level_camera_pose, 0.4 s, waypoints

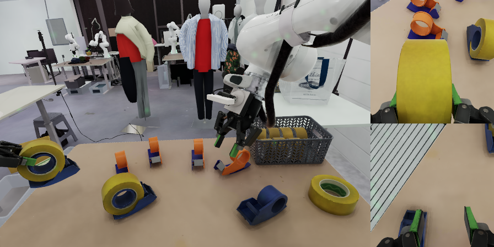R 93 338 492, -46 84 -30, -59 -4 80, 52. L -526 370 547, 67 60 43, 58 -7 -82, 54. Camera 569, -3 45 89, 100 7 0
R523584373454584470441496580052 L368592387567560543558493418054

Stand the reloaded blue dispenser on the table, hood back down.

R551595372457587476450499586072 L367612388565560546557500418014
